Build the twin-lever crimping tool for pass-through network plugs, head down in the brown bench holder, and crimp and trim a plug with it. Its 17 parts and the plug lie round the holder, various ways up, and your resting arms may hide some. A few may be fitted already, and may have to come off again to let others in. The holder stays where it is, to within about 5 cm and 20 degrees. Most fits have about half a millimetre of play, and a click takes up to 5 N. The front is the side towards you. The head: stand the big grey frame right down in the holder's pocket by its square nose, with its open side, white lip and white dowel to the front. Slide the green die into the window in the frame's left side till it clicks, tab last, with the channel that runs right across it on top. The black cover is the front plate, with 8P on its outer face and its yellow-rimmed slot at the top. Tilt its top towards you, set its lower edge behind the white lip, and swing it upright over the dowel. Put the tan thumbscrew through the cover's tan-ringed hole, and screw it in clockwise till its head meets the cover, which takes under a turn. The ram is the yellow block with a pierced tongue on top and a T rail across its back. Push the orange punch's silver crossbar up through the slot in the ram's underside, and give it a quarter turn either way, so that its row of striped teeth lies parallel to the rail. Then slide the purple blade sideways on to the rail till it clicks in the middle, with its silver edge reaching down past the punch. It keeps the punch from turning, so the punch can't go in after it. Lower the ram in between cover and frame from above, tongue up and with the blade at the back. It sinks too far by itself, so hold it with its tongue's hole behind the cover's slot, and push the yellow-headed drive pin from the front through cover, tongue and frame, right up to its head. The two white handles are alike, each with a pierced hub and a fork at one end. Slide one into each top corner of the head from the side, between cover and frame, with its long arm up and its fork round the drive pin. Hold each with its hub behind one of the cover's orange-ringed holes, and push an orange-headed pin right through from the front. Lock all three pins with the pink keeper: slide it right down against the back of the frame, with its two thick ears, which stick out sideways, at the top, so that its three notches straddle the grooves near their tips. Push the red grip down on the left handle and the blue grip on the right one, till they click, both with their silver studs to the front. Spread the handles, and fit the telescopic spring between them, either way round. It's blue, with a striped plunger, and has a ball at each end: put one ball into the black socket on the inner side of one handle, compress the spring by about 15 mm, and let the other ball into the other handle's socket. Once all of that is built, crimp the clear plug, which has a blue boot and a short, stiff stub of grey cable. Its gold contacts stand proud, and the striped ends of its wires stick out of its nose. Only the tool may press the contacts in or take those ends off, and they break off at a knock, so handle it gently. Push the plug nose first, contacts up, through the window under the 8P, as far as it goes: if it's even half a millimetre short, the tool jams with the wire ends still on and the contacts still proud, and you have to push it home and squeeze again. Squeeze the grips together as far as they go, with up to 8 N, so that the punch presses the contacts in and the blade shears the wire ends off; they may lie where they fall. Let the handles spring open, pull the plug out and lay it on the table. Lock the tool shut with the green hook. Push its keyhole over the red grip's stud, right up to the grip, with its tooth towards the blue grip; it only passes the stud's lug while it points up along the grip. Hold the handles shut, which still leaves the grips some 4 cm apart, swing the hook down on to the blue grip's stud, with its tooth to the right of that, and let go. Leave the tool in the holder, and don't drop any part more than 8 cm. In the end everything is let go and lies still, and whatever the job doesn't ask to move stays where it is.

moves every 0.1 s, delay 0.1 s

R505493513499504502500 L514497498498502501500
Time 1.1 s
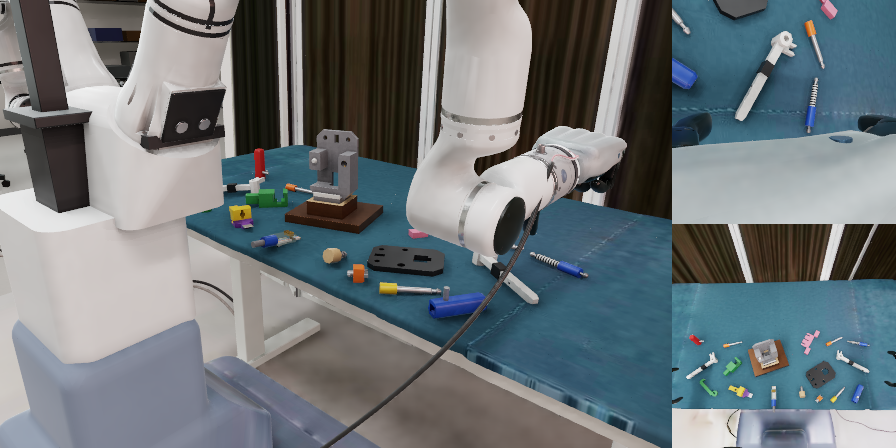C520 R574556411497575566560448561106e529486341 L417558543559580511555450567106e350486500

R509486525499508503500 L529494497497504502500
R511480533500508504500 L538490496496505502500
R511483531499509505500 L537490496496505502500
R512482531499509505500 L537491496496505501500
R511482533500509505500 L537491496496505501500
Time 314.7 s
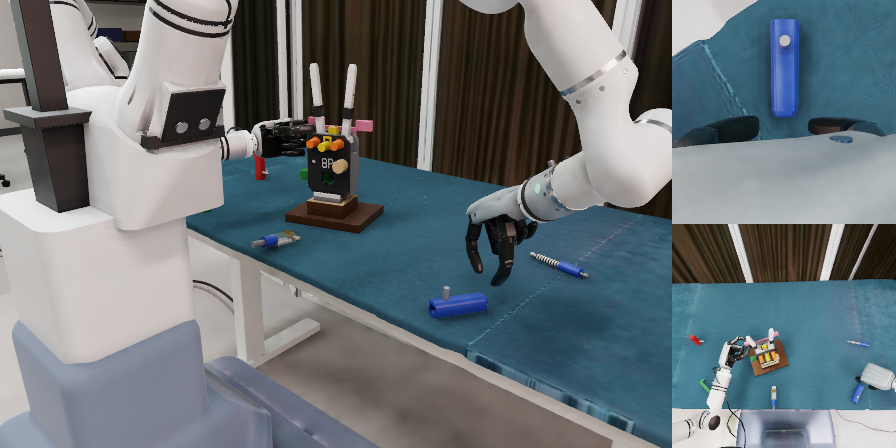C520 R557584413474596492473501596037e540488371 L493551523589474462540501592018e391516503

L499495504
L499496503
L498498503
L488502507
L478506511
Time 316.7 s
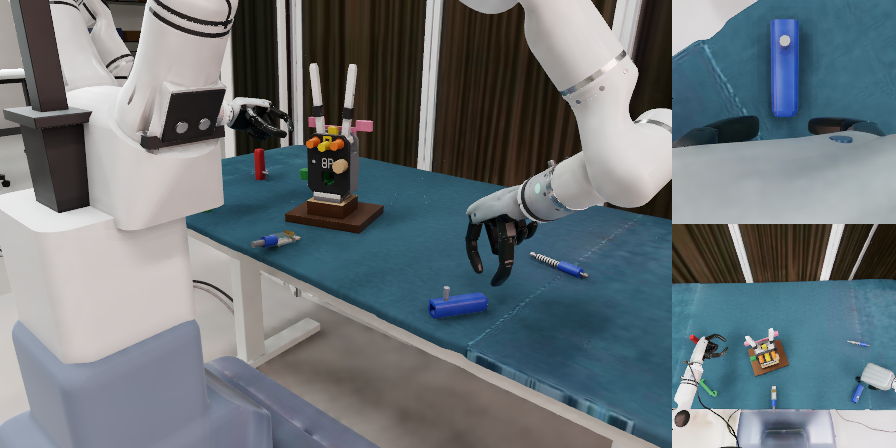C520 R557584412474596492473501596037e540488371 L475558544585544471537487592027e383490515

L495502513509501516500
L495503512510501516506
L495502513510501516506
L495502513509501516505
L495502514509501517500
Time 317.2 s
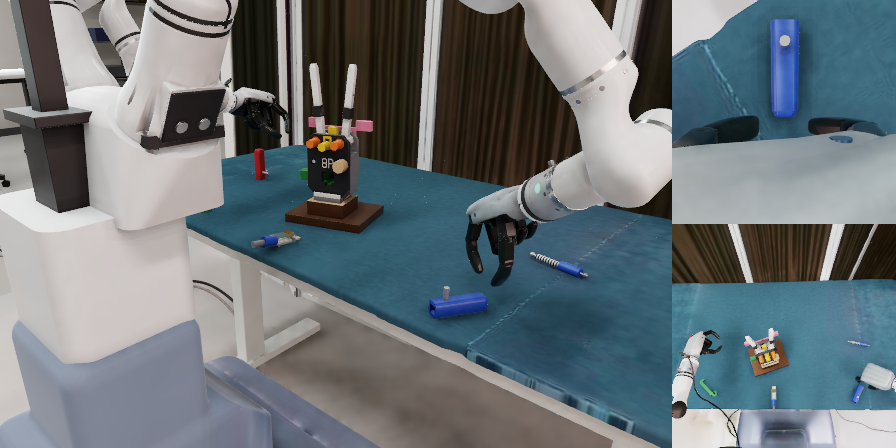C520 R557584412474596492473501596037e540488371 L472559552568571482542483589030e389480517

L495503514509501517506
L496503513509502516506
L495504513509502516505
L494504515509501517500
L494504516509501517506
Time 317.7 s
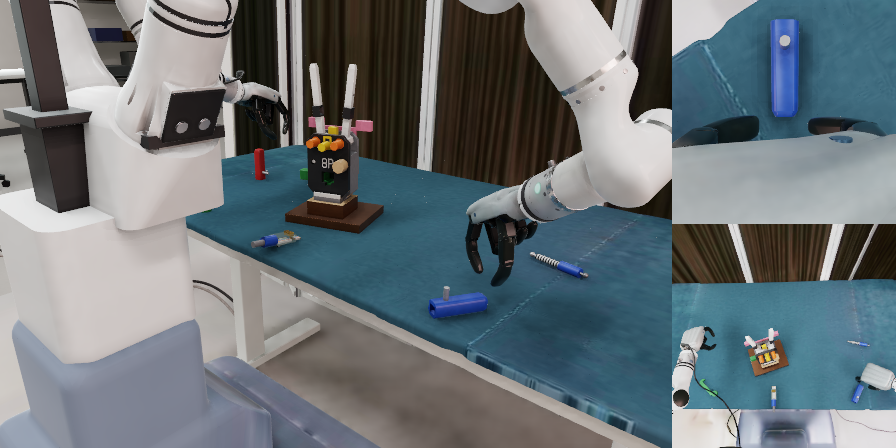C520 R557584412474596492473501596038e540488371 L468561559542590494550482585033e399472517

L495503516509502517506
L494505517509502517505
L495506516509502517500
L494507516508501517500
L494507516508501517500
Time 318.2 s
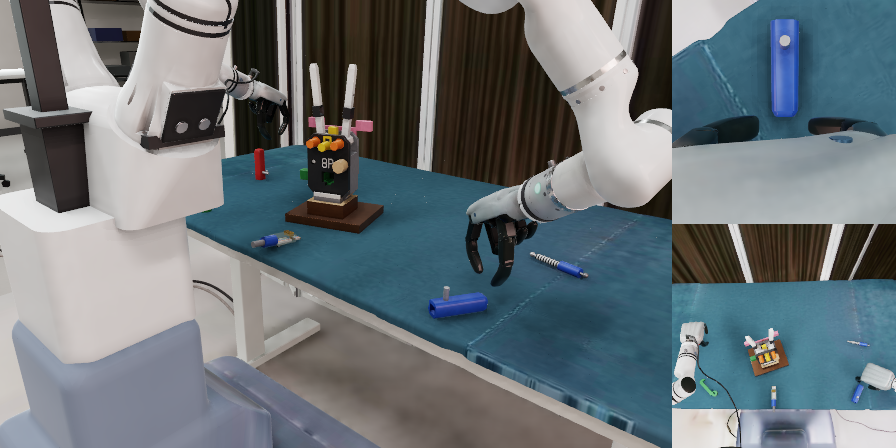C520 R557584412474596492473501596038e540488371 L464563569512599510557485581036e410469515

L493508517508502517500
L492509518507502517500e518509494
L491510519507501517500
L492510517506501515500
L496508510504501511500
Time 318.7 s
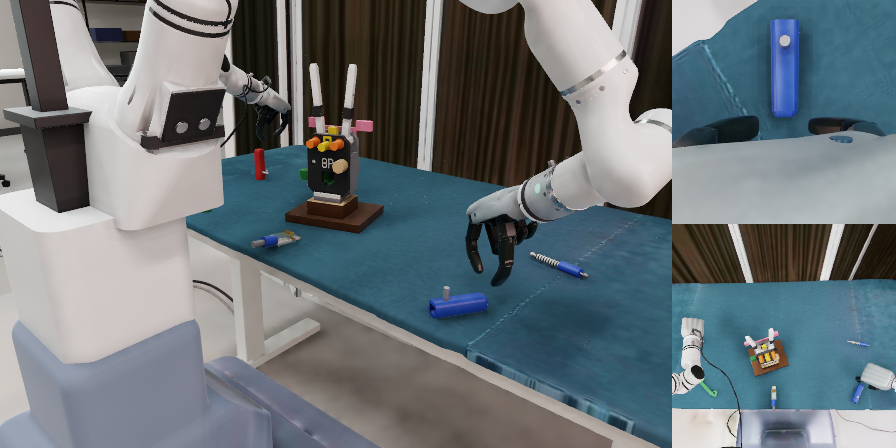C520 R557584412474596492473501596038e540488371 L460567579483595524562492578036e419472512

L496506507503501508500
L496505508503501508500
L496505505502501506500
L498504504501501504500
L497504504501501505500
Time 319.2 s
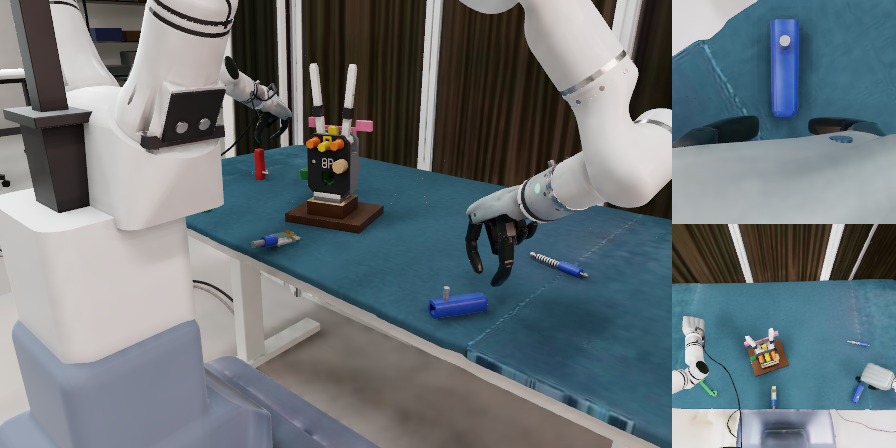C520 R557584412474596492473501596038e540488371 L457569584471591530564496577036e424476510

L497504505501500505500
L498505504501501505500
L497504505501501504500
L496504504501500504500
L497503502501500503500
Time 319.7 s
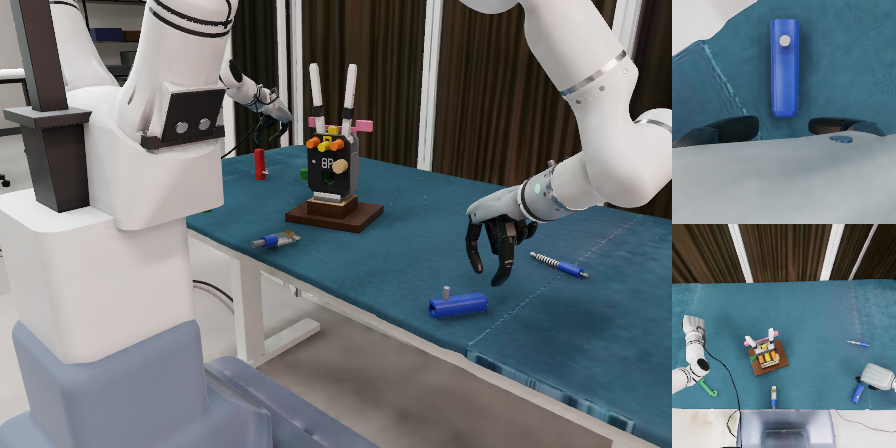C520 R557584412474596492473501596038e540488371 L456570587464588532565499576036e425479509

L499503499
hold
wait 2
R497509499 L496508503
R495516499 L494514505
R494517499 L491517505
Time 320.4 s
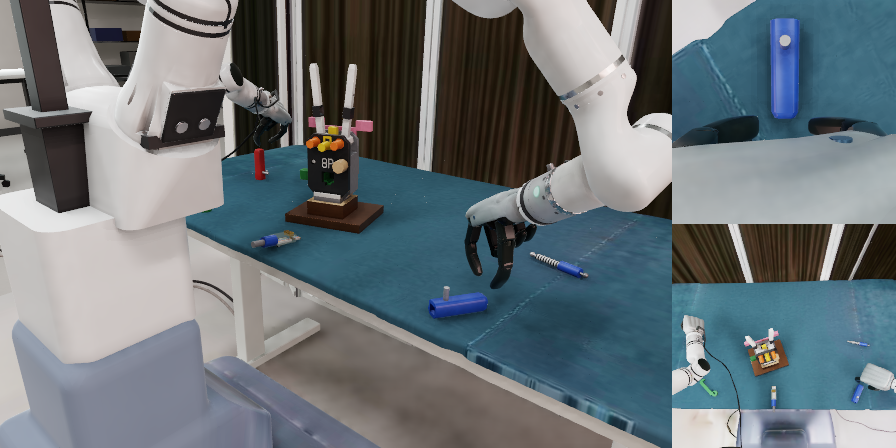C520 R556586412474596492473501596038e540489371 L455572588463587533565499576036e425481509

R497513499 L493514503
R499509500 L495510502
R499508500 L496508502
R499507500 L497508502
R498506500 L497506502
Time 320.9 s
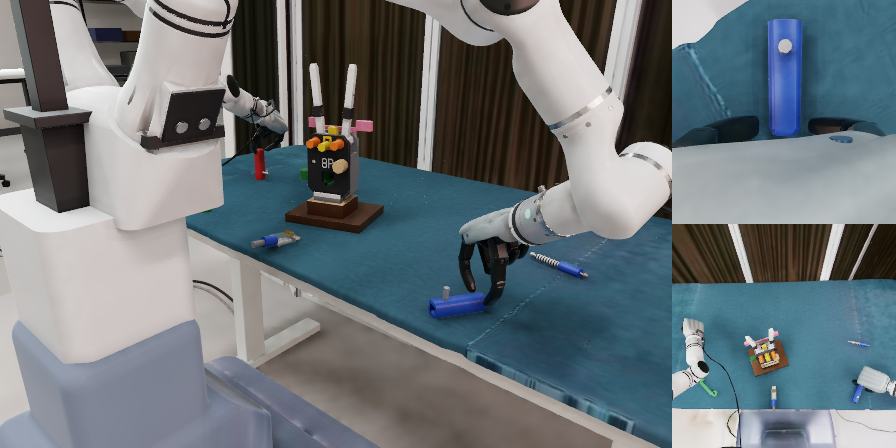C520 R555592412474596491473501596038e538495370 L453577590463587533565499576036e424487509

R499505500 L497506501
R499506500 L496506502
R498507499 L496508502
R499504500501501501460 L497506501500500500460
R500501500501501501460 L499503500500500500460
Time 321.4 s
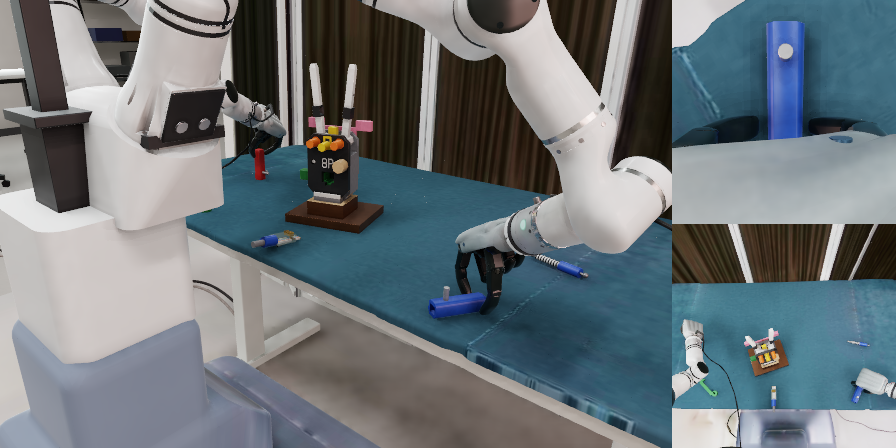C520 R554595412474596491473501596030e537499370 L452580591463587533565499576030e423490509

R500500501500500500482 L499501500500500500481
R500500501500500500482 L499501499499500500481
R501500500500500499482 L499501499499500500481
hold
hold
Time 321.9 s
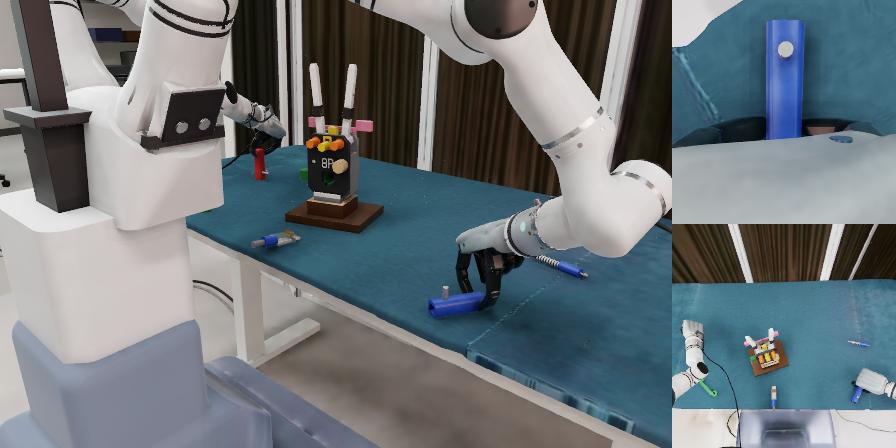C520 R553595412473596492473500596024e537499370 L452580591463587533565499576023e423490509

hold
hold
R501487500 L499487500
R501474500 L500474500
R502471503 L503468501502501500490
R500476505502499499490 L505471499502502499490
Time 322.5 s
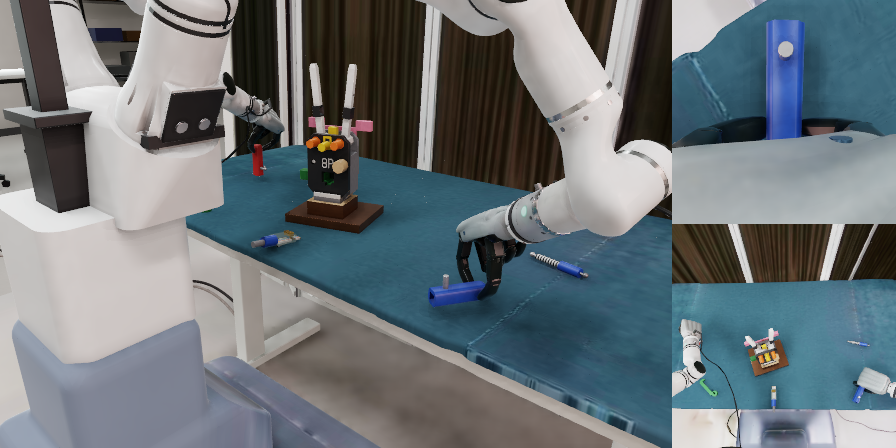C520 R553589412474596492474501596024e539491370 L451575590462587532565501576023e422483510

R497478512505497496490 L509474487501507499490
R494477517507496493490 L513471481501511499490
R492471526509496491490 L517464472501515498490
R491466531511495489490 L519459467501517498490
R490463535512494488490 L519455465502517498490
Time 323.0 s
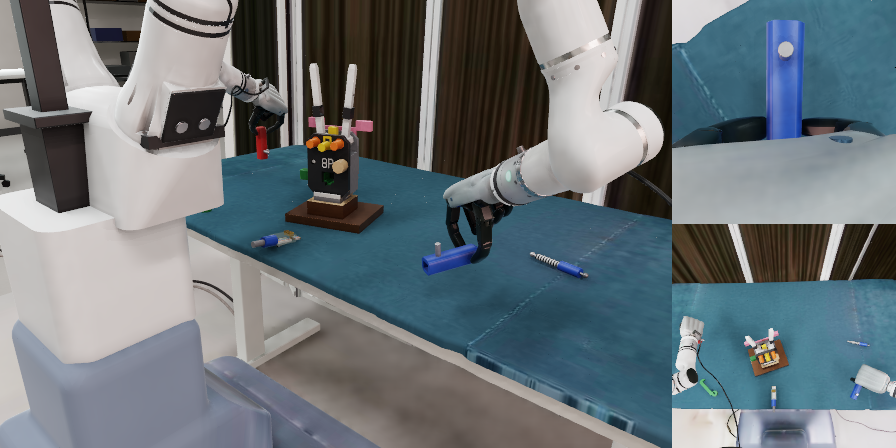C520 R551577420486599501467494594024e541479371 L456562580470588538578500563023e419467511

R489464534512494489490 L518454465502517497490
R490465533512494489490 L516454465501516497490
R490465533512494488490 L515453466501515498490
R489464533512494488490 L515453466501516497490
R489464533512494489490 L515453465502516497490
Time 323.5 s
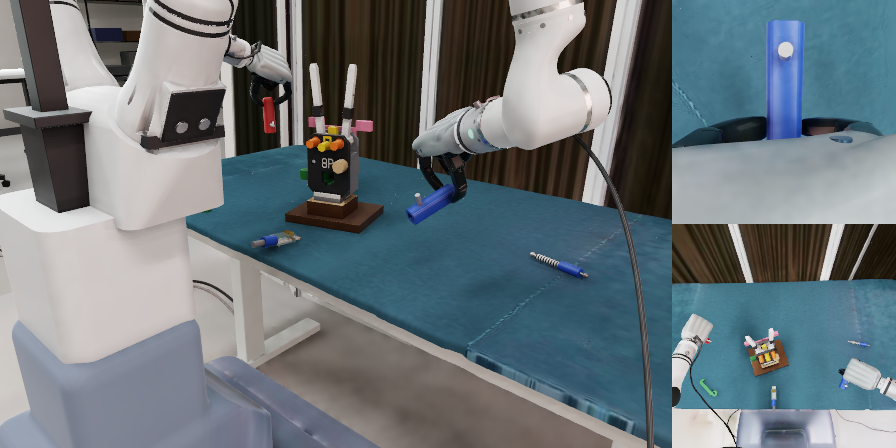C520 R545560436507597521453484587024e541468373 L464541561485588545593497537023e409447508

R490465533512494488490 L513454465502515498490
R489465533513494488490 L515453464501516498490
R488465533512494489490 L515453465501516497490
R489464533512494489490 L514452466502516497490
R489464534512493488490 L514453466502516498490
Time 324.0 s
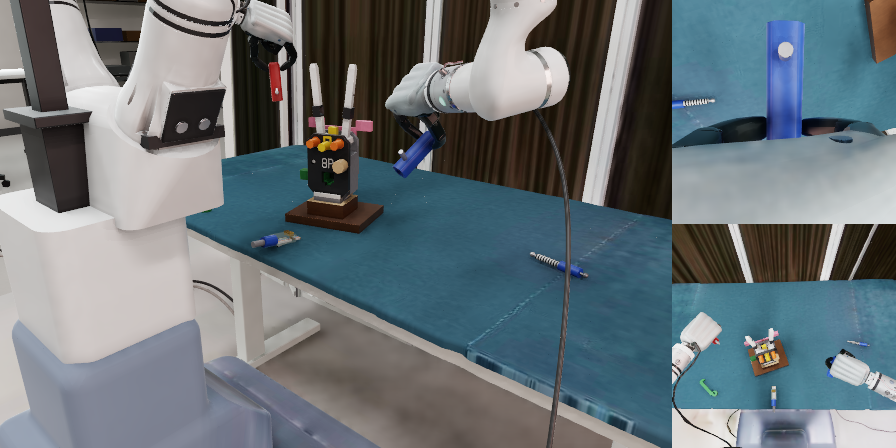C520 R540543453524587543439479577024e541463375 L470520542501588547599493510023e395430499

R489465533512493488490 L514453466502516498490
R488465533512493488490 L514457469503515498490
R488465533512494488490 L514461472503514498490
R489468530511494489490 L518472478503514498490
R490471527510495491490 L522478484504515498490
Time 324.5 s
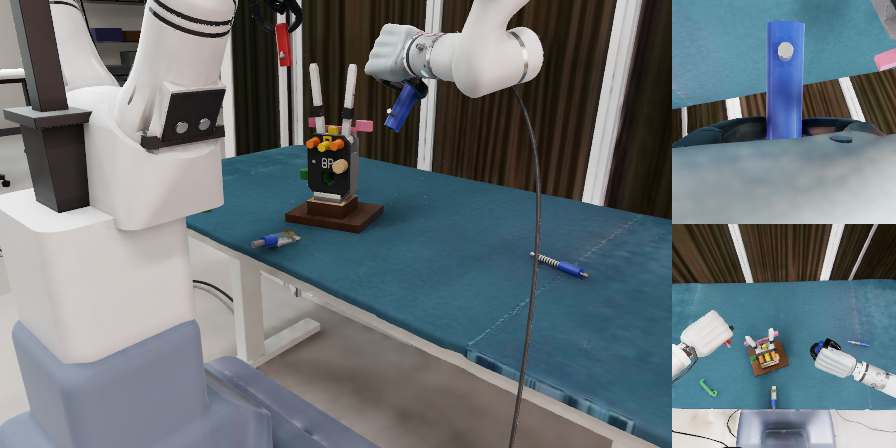C520 R535526469536569563426480564024e540460379 L478501524516588544598490483023e382423488

R493477521508496493490e500501504 L519487488502512499490
R492478522508495493490 L519493491503511498490
R492476523509495491490 L520498490502511498490
R491477521508495492490 L518500490501510499490
R491477521508495492490 L513501493501507499490
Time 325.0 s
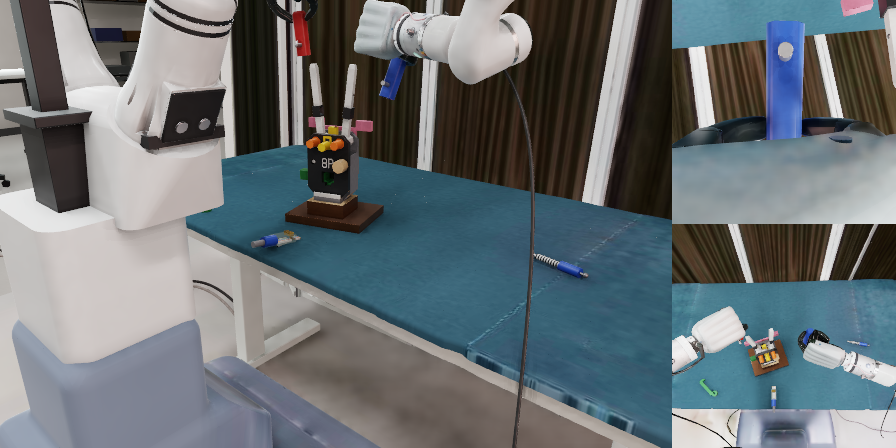C520 R531514481540553575418483555024e540460383 L487497518527587542593489464023e384424491

R492477522509495491490 L510501495501505499490
R491478521508496493490 L508502496500504499490
R494487512505497496490 L505500498
R495489510504498497490 L502499499
R495489510504498496490 L501498500
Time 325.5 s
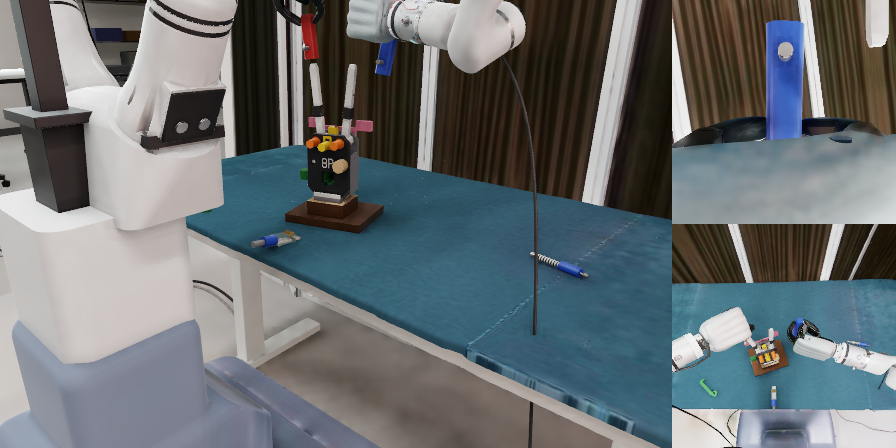C520 R528505490540539583413487548024e539460388 L490498516530586540590488458023e387425493

R495488511504497496490 L501498500
R496490509503498497490 L501498500
R496492507503498498490 L502498500
R497493505503499498490
R497494505502499498490
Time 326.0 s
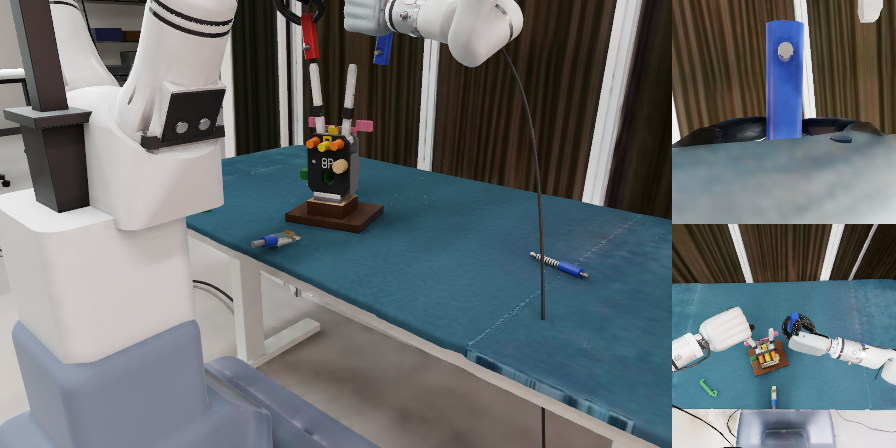C520 R527500494540532586411490545024e539460391 L490498516530586540590488458023e387425493

R496493505502498499490
R497493506502498499490
R497495504
R498497502
hold
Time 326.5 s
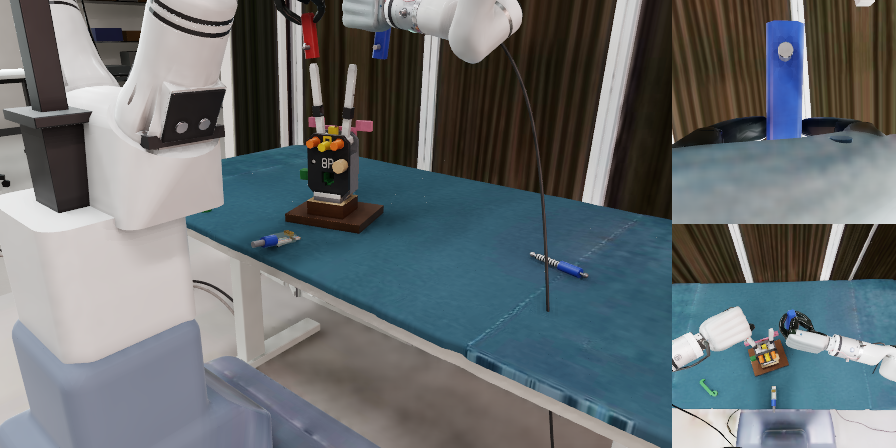C520 R526498496539529587410491543024e538460392 L490498516530586540590488458023e387425493

hold
R498499500
R498499500
hold
L500504500501499500490
L501507500
L499509499
L499509500
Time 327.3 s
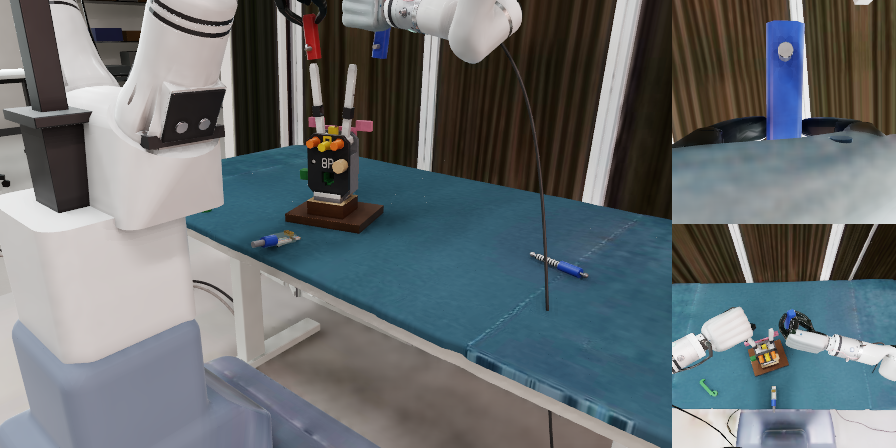C520 R526498496539529587410491543024e538460392 L491499516531585542590488458023e388426494

L499508500
L499509499
L499509499
L499507499
L499504499
